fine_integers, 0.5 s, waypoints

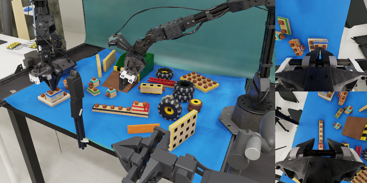R -139 -31 132, -15 47 -87, 95 32 0, 48. L -216 255 69, 1 4 -100, -100 9 -1, 0. Camera -777 -448 546, 75 42 -51, 49 -87 0
-13922,-3115,13195,-15732,-21831,-4233,4753,-21581,25487,6903,-20941,22924,307,0

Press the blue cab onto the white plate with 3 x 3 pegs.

-14000,-3076,13255,-15653,-21809,-4297,4704,-21564,25115,6492,-21082,22828,437,0
